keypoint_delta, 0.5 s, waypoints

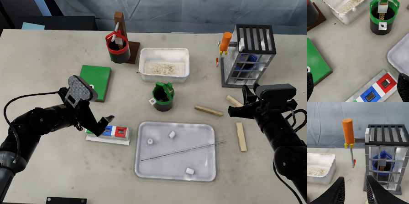R 241 600 330, -13 35 93, 99 4 12, 24. L -178 661 315, 41 74 54, 69 14 -71, 100. Camera 850, -2 90 44, 100 3 0

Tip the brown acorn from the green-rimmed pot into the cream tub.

R481524609552482517544478501 L585589643517465365643499432
